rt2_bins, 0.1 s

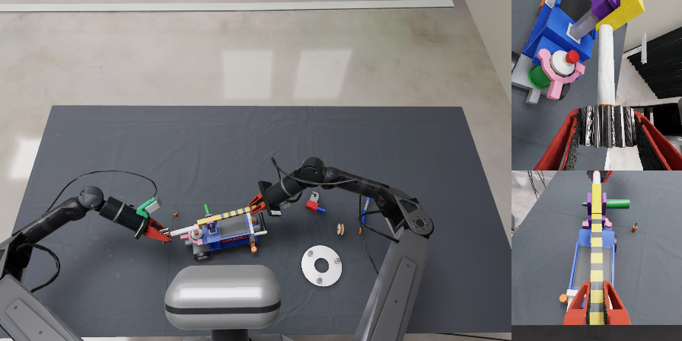R 427 -44 229, -18 68 -71, 97 26 1, 14. L 358 212 197, -31 -81 -50, -65 -20 73, 42. Camera 65 -30 1208, 45 -3 -89, -3 -100 2

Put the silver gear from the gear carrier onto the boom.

0 128 128 128 128 128 128 255 129 124 128 128 128 128 255
